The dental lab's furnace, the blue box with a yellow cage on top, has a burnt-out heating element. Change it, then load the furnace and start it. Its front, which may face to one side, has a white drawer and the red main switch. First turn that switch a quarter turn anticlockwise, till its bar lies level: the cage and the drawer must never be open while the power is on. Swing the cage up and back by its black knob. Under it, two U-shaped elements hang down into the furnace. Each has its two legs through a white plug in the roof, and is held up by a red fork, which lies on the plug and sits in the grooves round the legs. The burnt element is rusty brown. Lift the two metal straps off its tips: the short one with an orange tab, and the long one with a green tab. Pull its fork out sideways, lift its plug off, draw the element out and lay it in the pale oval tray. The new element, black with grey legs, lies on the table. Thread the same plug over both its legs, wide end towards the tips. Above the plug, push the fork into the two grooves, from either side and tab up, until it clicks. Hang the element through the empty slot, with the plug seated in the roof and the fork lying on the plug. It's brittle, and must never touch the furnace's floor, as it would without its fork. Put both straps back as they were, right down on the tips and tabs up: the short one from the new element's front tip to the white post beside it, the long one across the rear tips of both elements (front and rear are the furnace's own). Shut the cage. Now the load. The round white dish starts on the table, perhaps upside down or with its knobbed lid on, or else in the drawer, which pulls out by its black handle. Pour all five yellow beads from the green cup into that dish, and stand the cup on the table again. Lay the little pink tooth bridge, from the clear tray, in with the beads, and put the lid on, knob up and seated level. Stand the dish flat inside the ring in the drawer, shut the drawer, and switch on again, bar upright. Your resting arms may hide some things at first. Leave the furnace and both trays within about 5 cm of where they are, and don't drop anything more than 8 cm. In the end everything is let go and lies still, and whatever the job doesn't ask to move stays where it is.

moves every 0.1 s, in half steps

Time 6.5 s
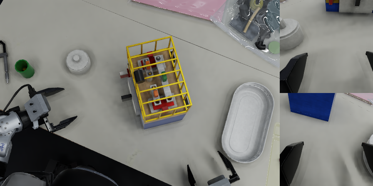C575 R539725267464527589589482541082e530700190 L451728304582537544546505411081e410702238

R495456504501498502461 L508470503507504502470
R490414506499494503461 L514440508517506504470
R477398519500490504476 L519444512524510506483
R467410532500486504495 L519468512526510505500
R464424535498486507500 L516488513526510507500
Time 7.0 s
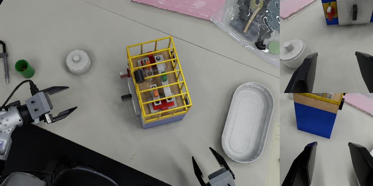C575 R535710270457527586586484548044e535694189 L455719306583533544540519410052e410702240

R464430535496486506500 L515498511527510509500
R463432538495486504500 L517502511527512509500
R460436537495488504500 L519504510527512509500
R459440537495490504500 L519504510527512509500
R457444538493490505500 L519506510527510509500
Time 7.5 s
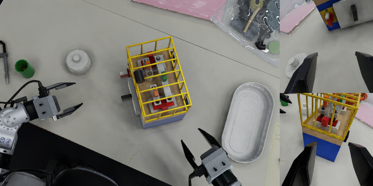C575 R526695279448528581581487557044e545690197 L459719309585530543530539413052e412704244

R457448540493490503500 L517506511527510509500
R454458541491490504500 L519504510529512508500
R453464544491490504500 L519504510529512508500
R453468544490492502500 L519504510527512509500
R454476548486492503500 L519504510527512509500
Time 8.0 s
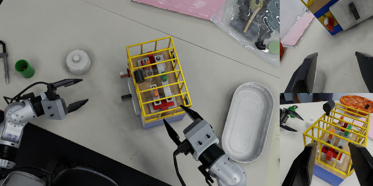C575 R515683289440529574575488565044e553686215 L463720311587526541520558421052e415706248

R455484551486494503500 L519504510527512509500
R456490553486494503500 L519504510526512507500
R456500558485496506500 L520506507526512507500
R456504564483496506500 L521506509526512507500
R458504565485496506500 L521504509526512507500
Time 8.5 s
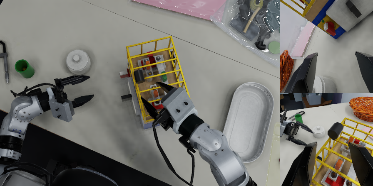C575 R502680301433532567570497571044e553683234 L467720314589523539510574434052e418708254

R480504542490498502500 L523504510531514509500
R500504522 L526504512536516510500
R508498510 L528506513538518511500
R505490509 L528508513541518512500
R505488509 L528508513541518512500
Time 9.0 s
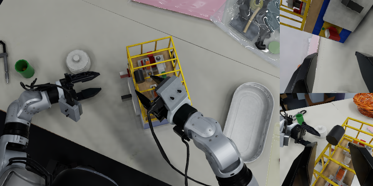C575 R500682305432535564569501572044e551683240 L472721317592520535498589454052e422708261

R505488509 L528508513539518513500
R504490505 L517508506524512508500
R503492503 L515508507522512507500
R501494502 L516502509524512506500
R501494502 L519502510524512508500
